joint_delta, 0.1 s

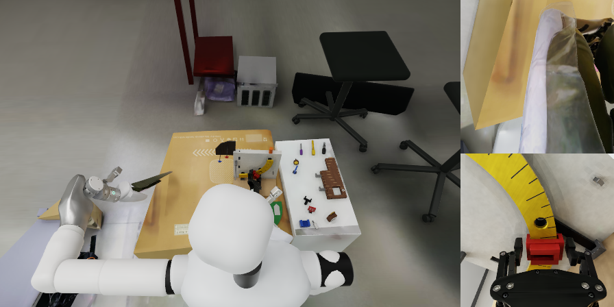R joints 3 3 -35 -70 -19 1 -41, 528 -97 47, 100 -8 0, -4 -55 -83, 56. L joints -38 85 55 -82 -31 0 -66, 384 417 113, 19 -48 -86, 19 -84 51, 70. Camera -160 33 1250, 56 -1 -83, -4 -100 -1

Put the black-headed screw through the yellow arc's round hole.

R462513492455493510488501
